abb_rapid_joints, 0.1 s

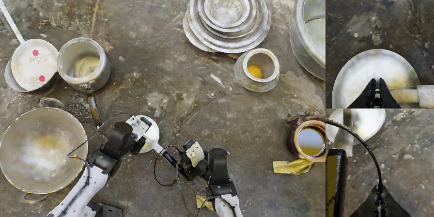R joints 20 86 31 6 -35 -19, 277 -28 45, 30 71 -63, 82 -53 -20, 4. L joints -11 74 35 -10 8 9, 321 138 73, 60 -27 -75, -41 -91 0, 8. Camera 186 22 1095, 22 6 -97, 26 -97 0
T_ROB_R: MoveAbsJ [20.3,86.0,30.9,5.6,-35.0,-18.7], vmax, fine, tool0;
T_ROB_R: g_MoveTo 4.1;
T_ROB_L: MoveAbsJ [-11.5,74.4,34.8,-9.7,7.6,9.2], vmax, fine, tool0;
T_ROB_L: g_MoveTo 8.0;

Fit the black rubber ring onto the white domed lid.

T_ROB_R: MoveAbsJ [20.5,85.5,32.9,8.4,-33.5,-17.6], vmax, fine, tool0;
T_ROB_R: g_MoveTo 0.0;
T_ROB_L: MoveAbsJ [-16.9,76.9,28.8,-0.6,1.2,10.0], vmax, fine, tool0;
T_ROB_L: g_MoveTo 0.0;
